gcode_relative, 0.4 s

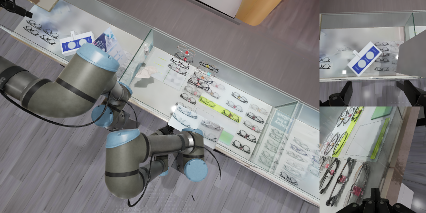R 168 -110 46, 64 -41 -65, -77 -34 -55, 2. L 232 710 656, 34 0 -94, 0 -100 0, 88. Camera 82 -25 1207, 14 8 -99, 49 -87 0

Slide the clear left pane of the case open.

T1 G91 G1 X4.7 Y15.3 Z-0.1 A0.0 B0.0 C0.0 S1.7
